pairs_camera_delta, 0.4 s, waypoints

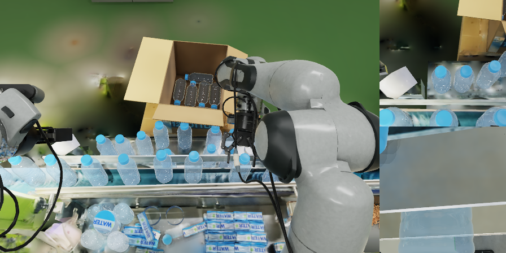R 170 127 905, -13 99 -1, 99 13 -9, 81. L -329 17 635, 0 -1 100, 100 0 0, 89. Camera 1068, 0 -49 -87

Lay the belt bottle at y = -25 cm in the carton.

R: position x=+1 y=+6 z=-4 rotation rx=+1.8 ry=-0.8 rz=-0.6 grip=-56
